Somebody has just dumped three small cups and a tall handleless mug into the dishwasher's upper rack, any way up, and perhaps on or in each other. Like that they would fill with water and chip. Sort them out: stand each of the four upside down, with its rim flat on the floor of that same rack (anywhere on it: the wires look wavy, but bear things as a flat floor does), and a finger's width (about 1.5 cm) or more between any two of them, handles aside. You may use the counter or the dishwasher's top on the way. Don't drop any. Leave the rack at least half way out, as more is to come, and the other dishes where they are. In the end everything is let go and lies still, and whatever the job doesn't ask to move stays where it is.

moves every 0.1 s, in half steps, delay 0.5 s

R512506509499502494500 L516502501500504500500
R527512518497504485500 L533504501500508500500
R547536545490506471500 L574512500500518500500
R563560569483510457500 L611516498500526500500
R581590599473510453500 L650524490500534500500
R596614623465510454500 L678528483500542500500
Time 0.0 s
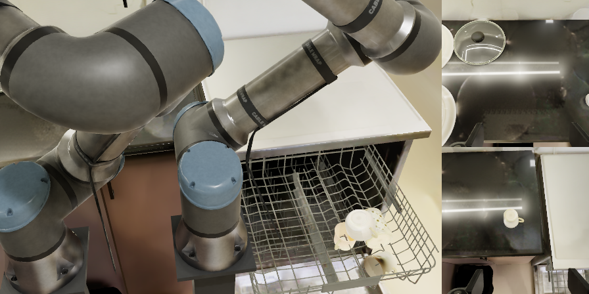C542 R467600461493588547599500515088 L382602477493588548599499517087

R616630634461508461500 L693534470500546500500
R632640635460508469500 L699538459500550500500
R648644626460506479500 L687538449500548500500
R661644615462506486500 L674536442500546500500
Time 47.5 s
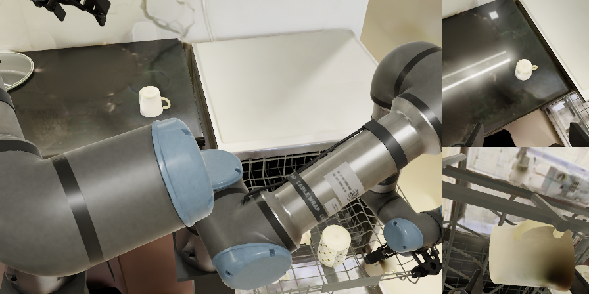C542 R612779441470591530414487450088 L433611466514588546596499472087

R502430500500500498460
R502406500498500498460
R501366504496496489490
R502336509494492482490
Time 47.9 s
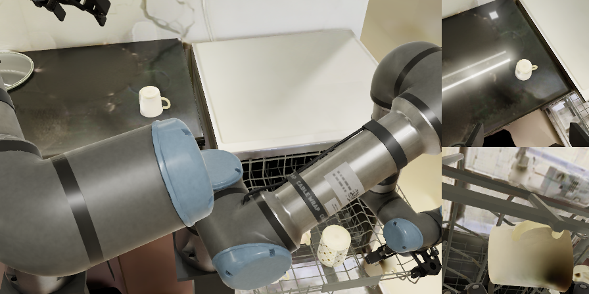C542 R611779441469590530414487450066 L433611466514588546596499472087

R501310515489486473490
R500294520485482466490
R498286528482478461490
R497282534479474456490
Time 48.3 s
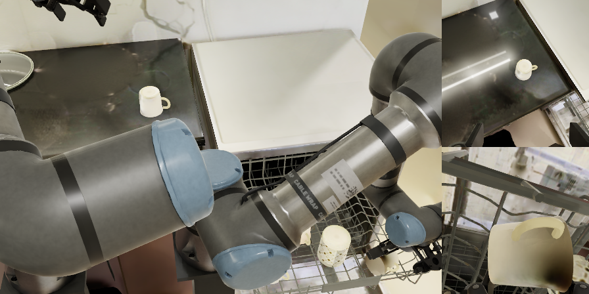C542 R611770441470591530414488450066 L433611466514588546596499472087

R495280542475472454490
R493280550474470451490
R491284561470468450490
R491286570468466448490
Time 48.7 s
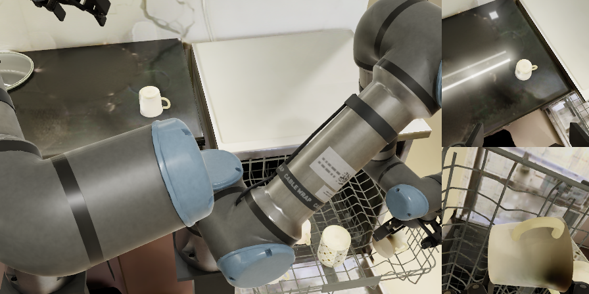C542 R612748443479595523416495446066 L433611466514588546596499472087

R488294585464464447490
R487298597461462444490
R484316621453460443490
R482328641450458440490
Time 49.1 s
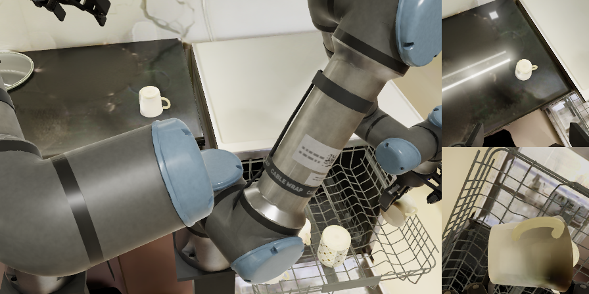C542 R611721448496599512423504436066 L433611466514588546596499472087

R478366667443456441490
R476398687439456440490
R473456699441460444490
R472504705444464449490
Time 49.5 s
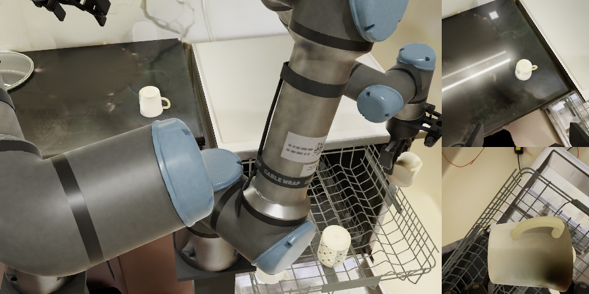C542 R610698458517599497436508424066 L433611466514588546596499472087

R471554688452470459490
R474590668458476466490
R479598626470484477490
R485596589479490483490
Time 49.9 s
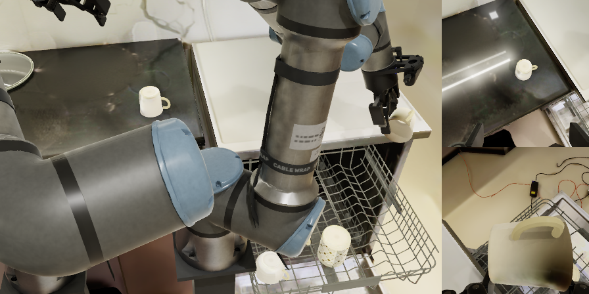C542 R608683477542588479452502412066 L433611466514588546596499472087

R490570555488494491490
R495546532493496494490
R498526518
R500512510
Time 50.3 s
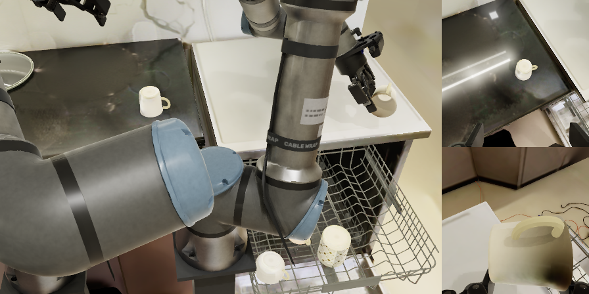C542 R604689499558575468462491408066 L433611466514588546596499472087

R499506506
R499502504
hold
hold
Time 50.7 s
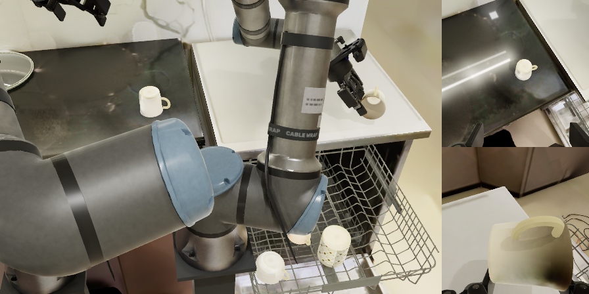C542 R603697505562571466464487408066 L433611466514588546596499472087

hold
hold
hold
hold
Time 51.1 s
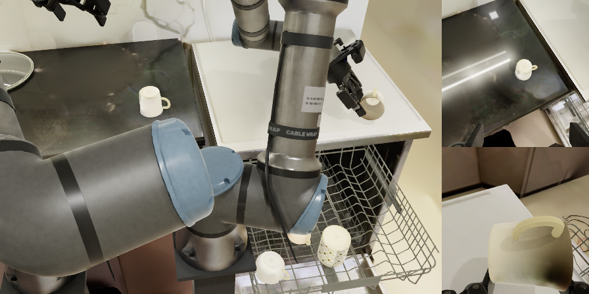C542 R603698506562570466464487408066 L433611466514588546596499472087

R500508500502500500490
R500518500
R500524500
R500530498
R500528498
R500524498
R500518498
R500512498
R501508496
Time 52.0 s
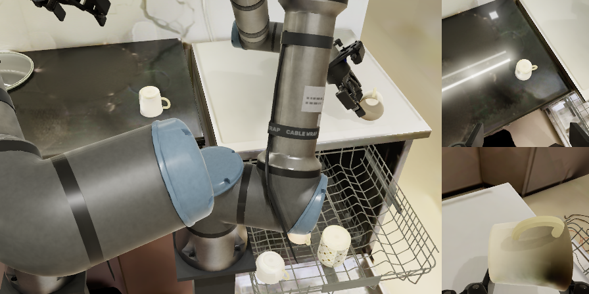C542 R603700506563571467464489407066 L433611466514588546596499472087

R499504496
R499504496
hold
hold
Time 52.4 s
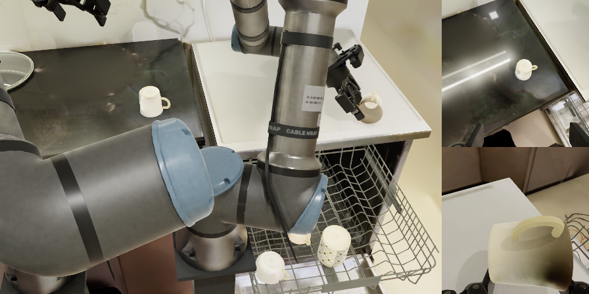C542 R603702506563571467464489407066 L433611466514588546596499472087

hold
hold
hold
R500498502502500498522
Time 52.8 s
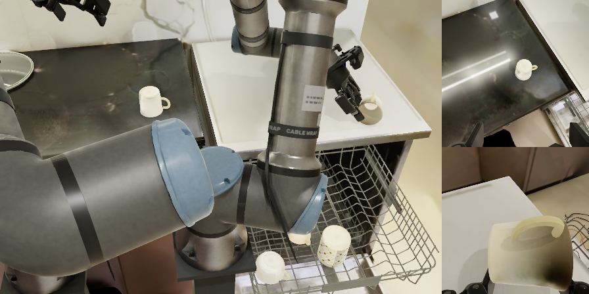C542 R603703506562571467464488407066 L433611466514588546596499472087

R500498502502500498522
R490486508502500498522
R481474512500500498522
R476460517497498503522
R473450519492496510508
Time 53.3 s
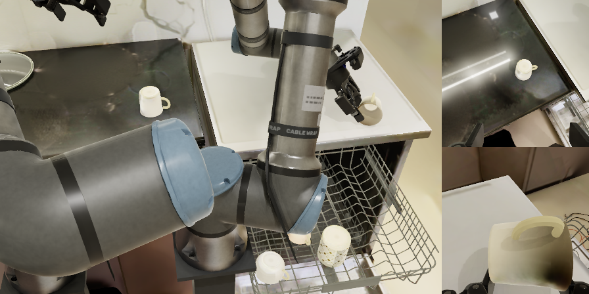C542 R603703506562571467464488407066 L433611466514588546596499472087

R481438520478486526500
R489430520464478541500
R500424520452468561500
R508422518443460576500
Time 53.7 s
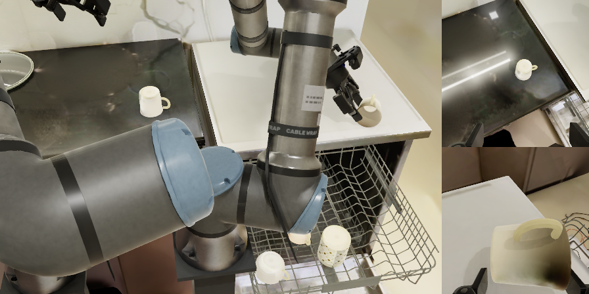C542 R602702506563570467464489407088 L433611466514588546596499472087

R515428518440454587500
R519434516441450594500
R521448517443448600500
R523456515447448603500
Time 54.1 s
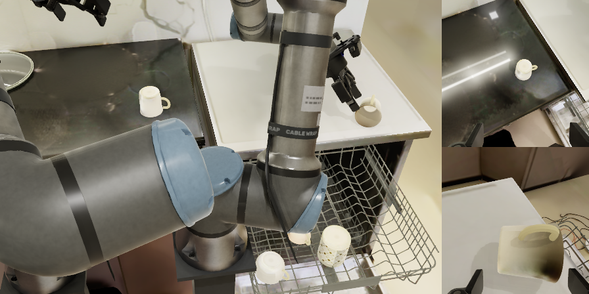C542 R600695509556574463472475407088 L433611466514588546596499472087

R523468515452448606500
R525478516456448607500
R525490516462448610500
R526500514467448614500
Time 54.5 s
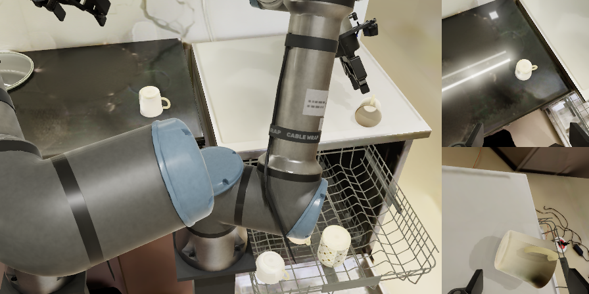C542 R602686511536580452503448415088 L433611466514588546596499472087

R524514513473450615500
R524526511476452618500
R521538507482456613500
R518546504487462608500
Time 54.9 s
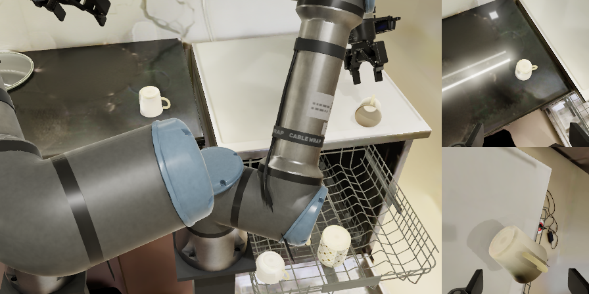C542 R605683513512580441545443432088 L433611466514588546596499472087

R511548496491470586500
R506546491496478567500
R502534490497486542500
R502522492498492526500
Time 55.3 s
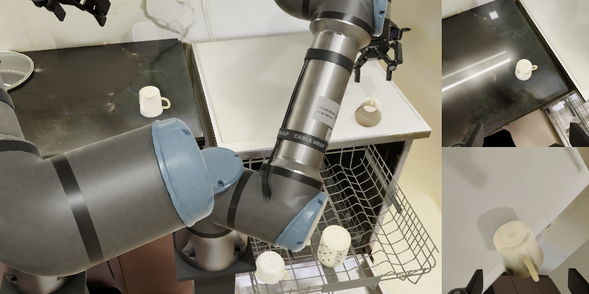C542 R608685515489572432580466451088 L433611466514588546596499472087

R501512496499496514500
R500506498499498506500
hold
hold
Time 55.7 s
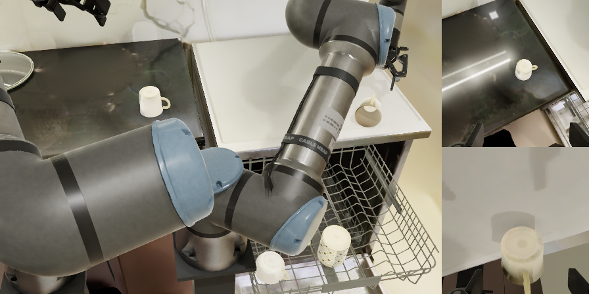C542 R609690515474563427593495462088 L433611466514588546596499472087

hold
hold
hold
hold
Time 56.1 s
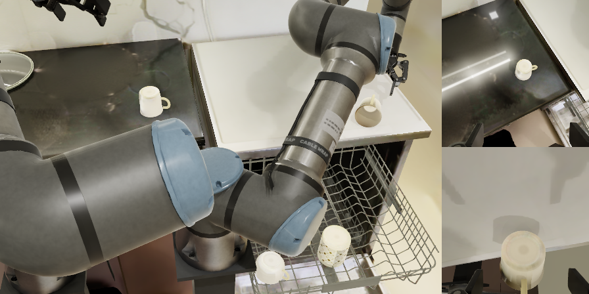C542 R609692515472561426593500464088 L433611466514588546596499472087

R495510487502500502500
R489520473
R483532455
R479540444
R478542442
R478542442
R480536451
R484528460
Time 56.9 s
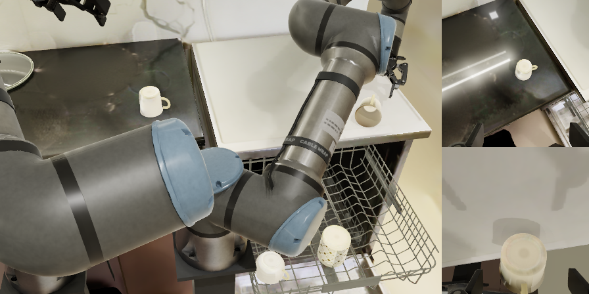C542 R608694513471561426593501464088 L433611466514588546596499472087

R489518473
R494510482
R496504491
R499500496
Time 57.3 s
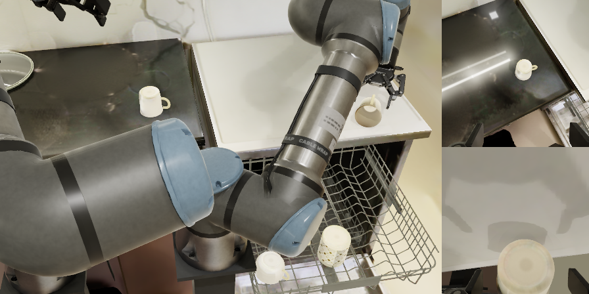C542 R606699506471561426593501464088 L433611466514588546596499472087

hold
hold
hold
hold
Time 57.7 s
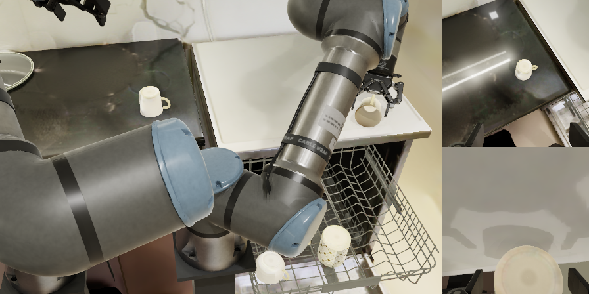C542 R604702503471561426593501464088 L433611466514588546596499472087

hold
hold
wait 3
R500500500500500500460
R500500500500500500460
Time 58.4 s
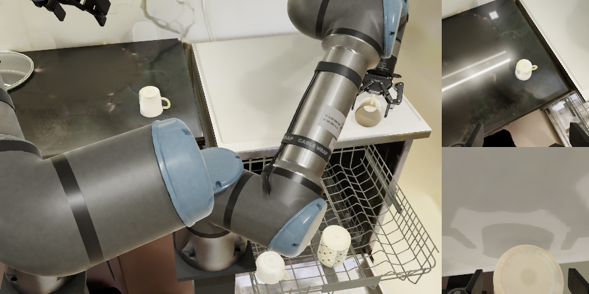C542 R605701502471561427593501464088 L433611466514588546596499472087

R500500500500500500460
hold
R500498500500500500460
R500498500500500500460
R500482498500500500460
R500464498500500500460
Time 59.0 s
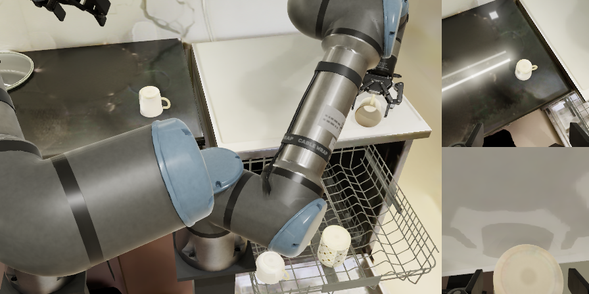C542 R605701502471561427593501464081 L433611466514588546596499472087

R505444468514498501460
R509428441526498502490
R517444393551494503490
R521464355573492504490
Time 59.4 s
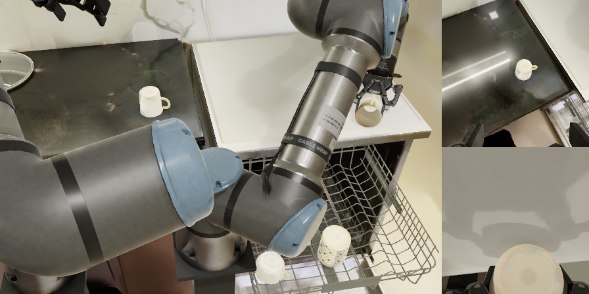C542 R604701502471561427593501464064 L433611466514588546596499472087

R524510335594488502490
R523550327611484500490
R520594343620480495490
R518626363624478492490
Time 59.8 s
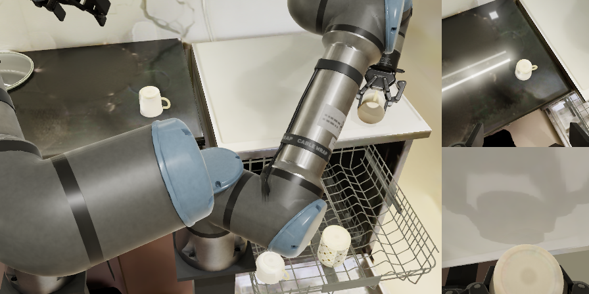C542 R605694498471566431594504465064 L433611466514588546596499472087

R512656396623476488490
R507676422622476484490
R502692453617478480490
R498702479611478477490
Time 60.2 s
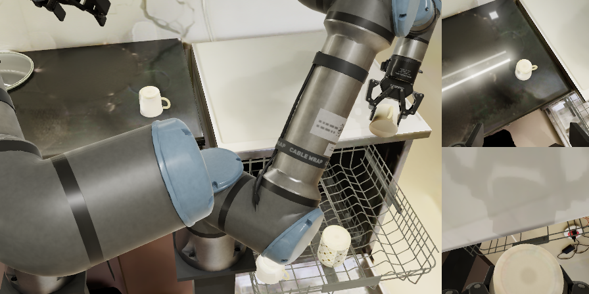C542 R609697479472588461595518474064 L433611466514588546596499472087

R491710502603480477490
R487712522597482476490
R484712537587486478490
R481708549578488480490
